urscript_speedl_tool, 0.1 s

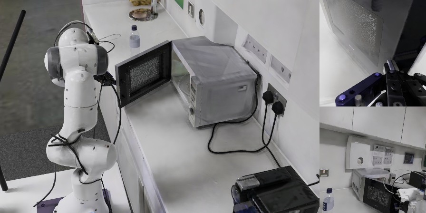R -203 1067 1605, 87 49 6, 8 -3 -100, 0. Camera 1201, 0 60 80, 100 0 0

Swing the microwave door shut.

speedl(in_tool([0.035, 0.047, 0.057, 0.01, -0.01, -0.02]), a=5)
rq_move(255)
